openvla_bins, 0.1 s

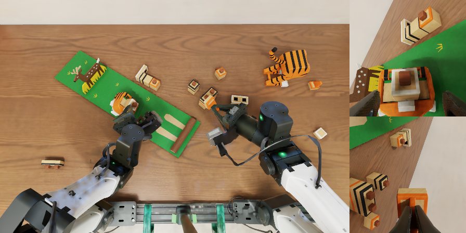R 121 -23 644, -65 -46 60, -33 -54 -77, 5. L -134 -10 726, -3 -70 71, 53 59 61, 59. Camera 784, 0 -33 -95

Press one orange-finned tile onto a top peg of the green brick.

128 128 128 128 128 128 0 128 128 129 128 128 129 165
